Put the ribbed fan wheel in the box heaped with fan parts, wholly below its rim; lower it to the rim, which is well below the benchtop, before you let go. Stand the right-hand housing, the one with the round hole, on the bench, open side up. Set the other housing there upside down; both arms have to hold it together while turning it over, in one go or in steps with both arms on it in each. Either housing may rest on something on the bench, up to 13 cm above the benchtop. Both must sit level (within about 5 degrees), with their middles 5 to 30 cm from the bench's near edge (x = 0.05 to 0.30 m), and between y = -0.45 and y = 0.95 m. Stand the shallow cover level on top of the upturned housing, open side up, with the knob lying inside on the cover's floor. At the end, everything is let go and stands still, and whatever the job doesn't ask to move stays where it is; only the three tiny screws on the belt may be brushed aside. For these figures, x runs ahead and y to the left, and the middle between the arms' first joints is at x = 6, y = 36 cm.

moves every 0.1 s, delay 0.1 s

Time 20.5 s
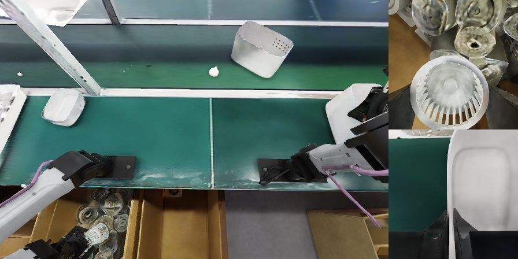C567 R627618313506577563600498493005 L388708211489598486422500563074

L502515510502492501490
L502512509502493500490
L502511509503494500490
L501510509503494500490
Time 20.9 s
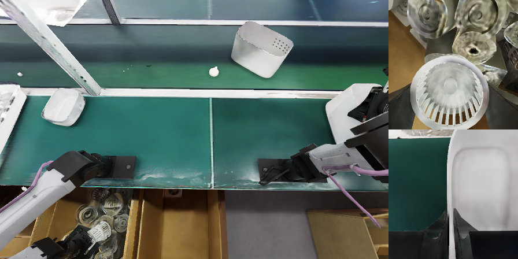C567 R627618313506577563600498493005 L387713211489598486418499558074

L502510509502495500490
L502509509502495500490
L502507509502496500490
L502504508502497500490
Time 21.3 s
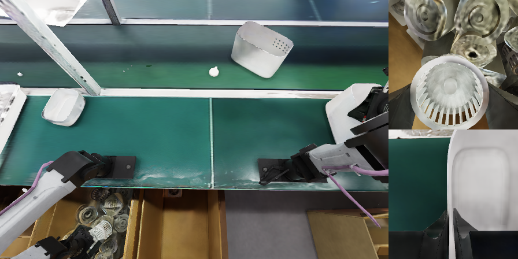C567 R627618313506577563600498493005 L387715212489598486417499555074

L502502508502497500490
L502502507502498500490
L502502507502498500490
L503501508
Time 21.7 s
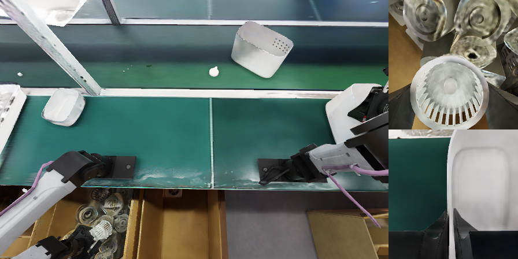C567 R627618313506577563600498493005 L387716212489598486416499555074

L502501507
L502501507
L502501506
L503500506
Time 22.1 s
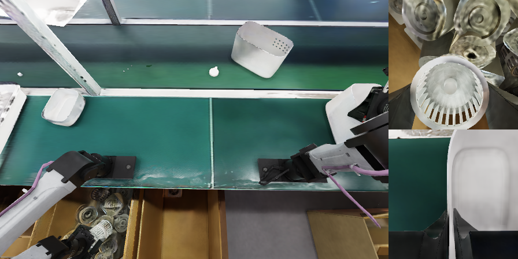C567 R627618313506577563600498493005 L387716212489598486415498553074

L502500505
L501500503
hold
hold
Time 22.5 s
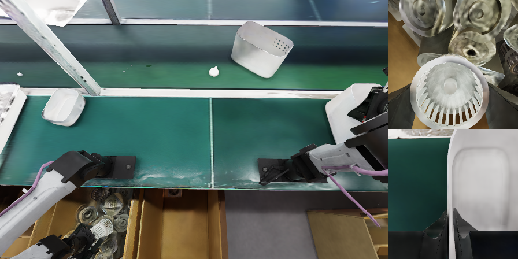C567 R627618313506577563600498493005 L387716213489599487415498553074

R500500500500500500540 L500500500500500500514
R501500500500500500540 L500500500500500499513
R501500499500500499528 L500500500500500500510
R502501499
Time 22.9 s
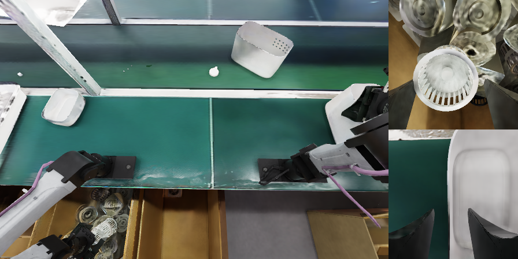C567 R626618313505577564600499493044 L387716213489599487415498553086

R502501498
R502500498
R502500499
R502499499 L500496500
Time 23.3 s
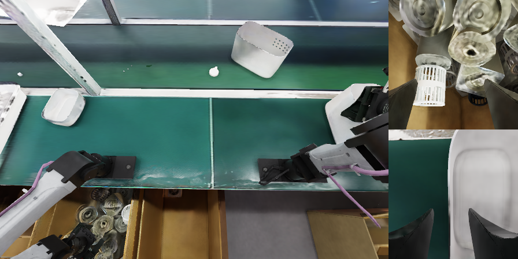C567 R626618313505577564600500493045 L387716213489599487415498553086

R502497498 L500493500
R502488497502500499500 L499478499
R502478496503500499500 L497463494
R501463501507498498500 L493442487497500501500
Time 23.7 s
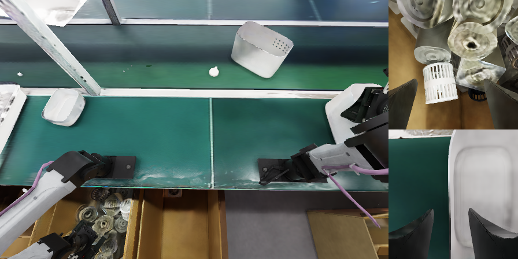C567 R625617311503578563600504491045 L390710218492599492415498553086

R503448508511496495500 L490430481495500502500
R499453517511492495500 L490432482495500503500
R494463524510490496500 L492441485495500502500
R489473527508489499500 L495449491497500501500
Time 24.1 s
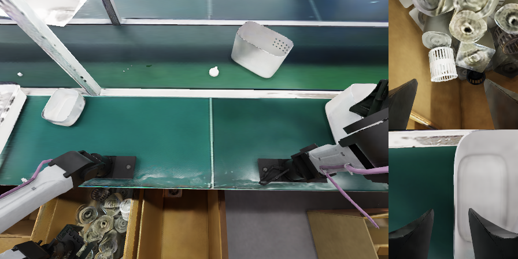C567 R624607315501572569600502497045 L388691215491599489415498553086

R489479522506491500500 L497464493
R485483527505490501500 L496463492496500502500
R480488533504488502500 L497458494497500501500
R476489539503486503500 L497450494497500501500
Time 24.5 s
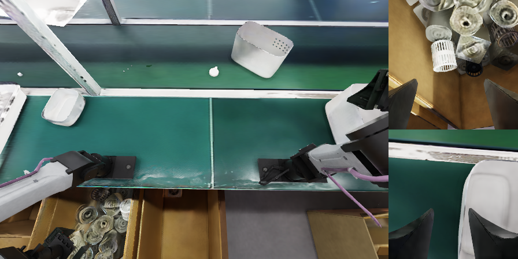C567 R619605321492570571600503508045 L389681216492599491415498553086

R484489530503491503500 L494461489496500502500
R483489530503491502500 L495461490496500502500
R480489533503490502500 L497459494
R475489538503488503500 L495450490496500502500
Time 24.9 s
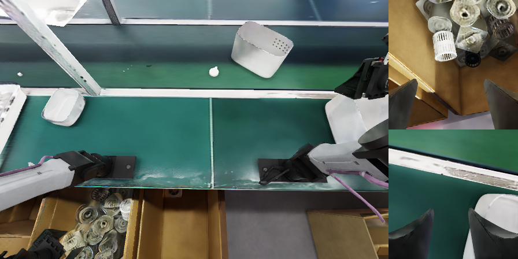C567 R613605331481569570598505521045 L389670217493599493415497553086

R482489529502492502500 L492459485493500503500
R480489528502492502500 L489459486493501504500
R477488531503491502500 L489457493495502503500
R473489536503489502500 L487450494495502503500
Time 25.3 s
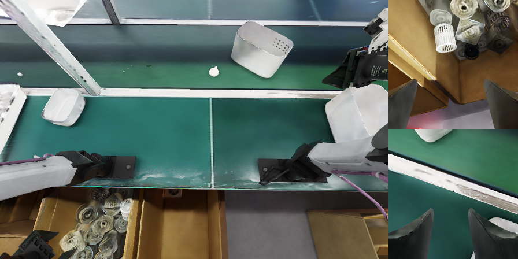C567 R605604339472567568594507532045 L390659217492599493415497553086

R480490527502492502500 L485459489493502504500
R478490527502492501500 L482462495493504504500
R475489531503491501500 L483462507495505503500
R470489535504489501500 L481457513495506503500
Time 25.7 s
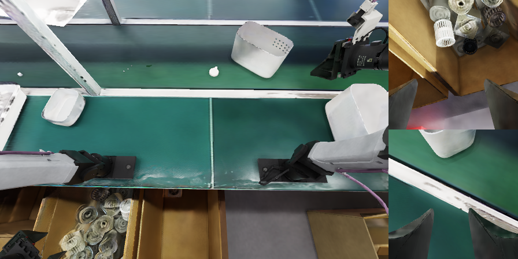C567 R597604348463566565590507543045 L387649220492599492417497556086

R478491526502493501500 L483464505494504504500
R477491525502494501500 L485467508495504504500
R474490529503493500500 L486466515496505503500
R468491533504491500500 L484461522495507504500
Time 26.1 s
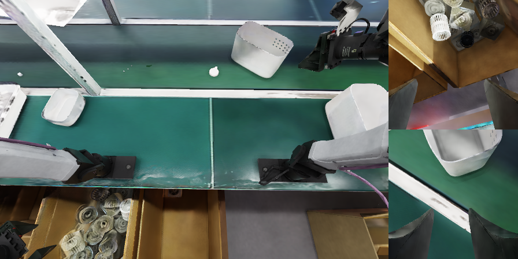C567 R588604356456564563585507552045 L384641226490599492421497561086

R477493525502494500500 L485468513494505505500
R477493525502495500500 L490471516495505504500
R474492529503494499500 L495472524497506503500
R468492533504493499500 L496468531497508503500
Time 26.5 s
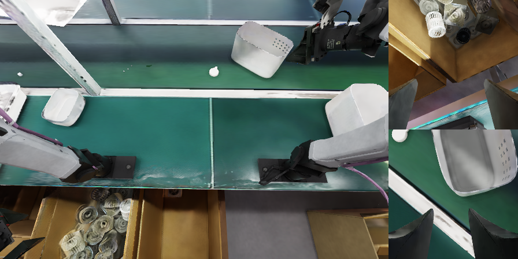C567 R579604363450562560580506560045 L382632234488599491425496566086

R477494525503495499500 L496475521497505503500
R479494522503497499500 L501479524498505502500
R477493524503497499500 L505479529499506502500
R472493527504495499500 L507474535498508503500
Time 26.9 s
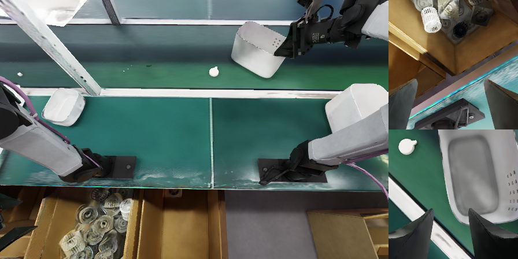C567 R571604370445560558575505566045 L382625243485599492431496572086

R479494522503497499500 L505480525498505503500
R485494518502498499500 L506484526499506502500
R487493516 L509485532500507501500
R486493517503499499500 L511483536499508502500
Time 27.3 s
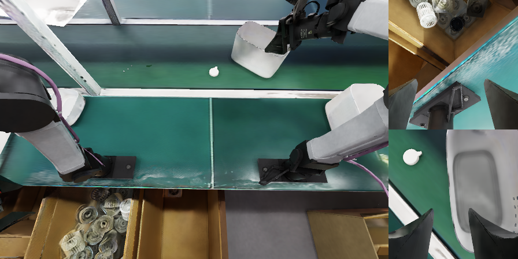C567 R565604374443559556572504569045 L384619253484598493437495578086

R490493514503499499500 L506485538499509504500
R495493511 L501489540500510504500
R497493509 L500492537501508503500
R497492509 L499495537502507502500
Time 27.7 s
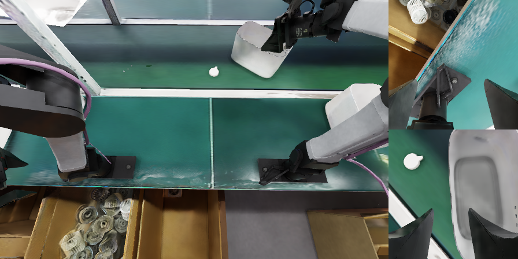C567 R563605375442559556571503570045 L385615267478598496450492586086

R497492509 L499496539503508503500
R498494507 L498497542503508503500
R499497504 L502497543504508503500
L505497542504507502500
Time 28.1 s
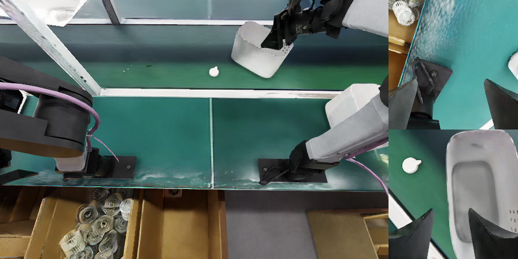C567 R562603377442558557571502570045 L384614283477597504464488593086

L506496542505507502500
L504496528503503502500
L507496528504504502500
L510495532504506503500
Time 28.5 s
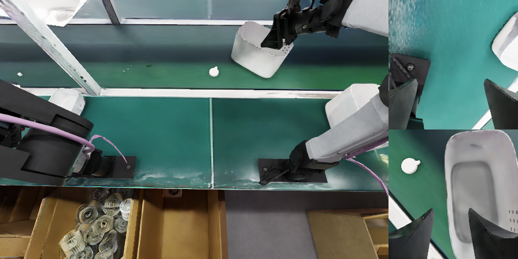C567 R562603378443559557571501570045 L387614292477597509472485595086

L513495539505508503500
L509495527504504503500
L513495525505504502500
L518495528505506501500
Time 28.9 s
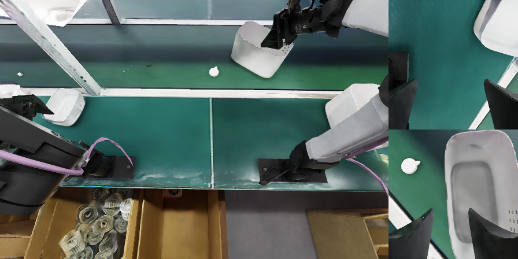C567 R562603378443558557571501570045 L391613303478596515482481596086

L524494534506509501500
L517495524505505501500
L520495522505504500500
L525494523505506500500
